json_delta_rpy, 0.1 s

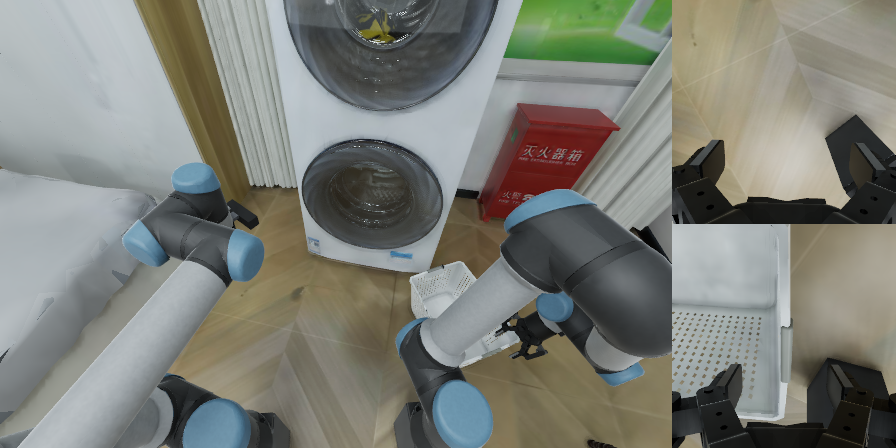R 217 -541 266, -7 47 -88, -96 -27 -7, 59. L 335 248 611, 0 3 -100, -68 -73 -2, 85. Camera -110 -4 1231, 68 -2 -73, -6 -100 -3

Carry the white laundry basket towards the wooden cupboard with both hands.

{"right": {"position": {"x": -0.4, "y": 2.0, "z": -3.3}, "grip": 0.45}}
